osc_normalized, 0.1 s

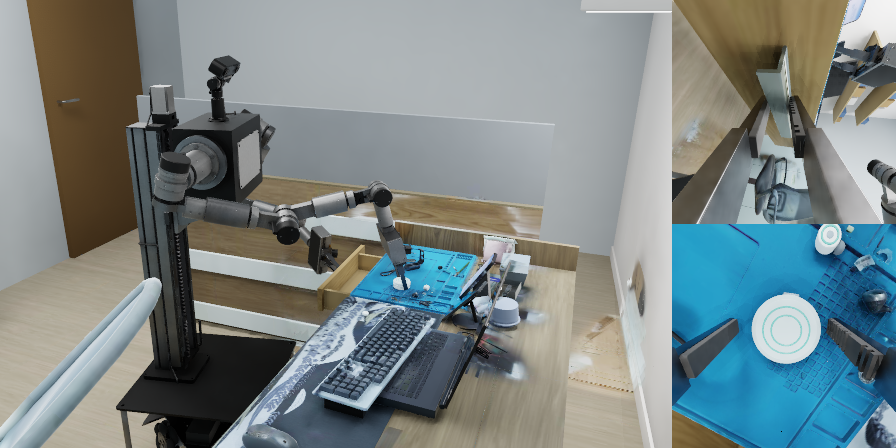R 663 -73 25, 26 9 -96, 30 -95 0, 73. L 431 139 -53, 63 -75 -21, 14 -15 98, 16. Base. Camera 723 -1730 809, -15 93 -34, 99 16 0

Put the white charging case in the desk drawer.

[0.008, -0.021, -0.017, 0.001, 0.001, -0.019, -0.59, 0.000, 0.000, 0.000, 0.000, 0.000, 0.000, 1.00, 0.000, 0.000, 0.000]
